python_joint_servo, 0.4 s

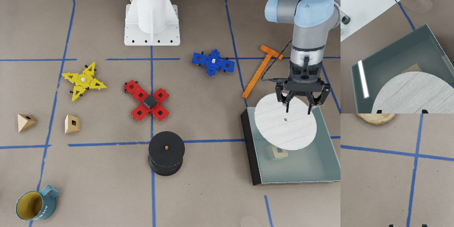R joints 86 -94 98 -92 134 -1, 468 -780 209, -3 0 -100, 11 -99 0, 40. L joints -49 -100 -113 -98 -91 -27, 571 461 206, 47 25 -85, -34 -84 -43, 56. Camera 846 8 819, -41 7 -91, 5 100 5
right.servo_j([1.501, -1.633, 1.719, -1.610, 2.332, -0.023])
right.gripper.move(0.040)
left.servo_j([-0.861, -1.742, -1.968, -1.710, -1.589, -0.467])
left.gripper.move(0.056)

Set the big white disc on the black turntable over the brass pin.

left.servo_j([-0.221, -1.569, -2.046, -1.366, -0.606, -0.712])
